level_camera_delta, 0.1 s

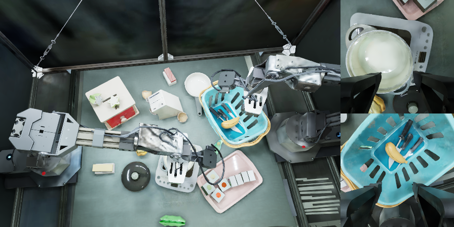R 245 675 306, -1 100 1, 26 -1 97, 44. L 7 755 127, 3 100 -3, -11 -3 -99, 46. Camera 878, -2 93 38, 100 2 0

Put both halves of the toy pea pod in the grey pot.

R500500500500500500501 L495480470498502494501
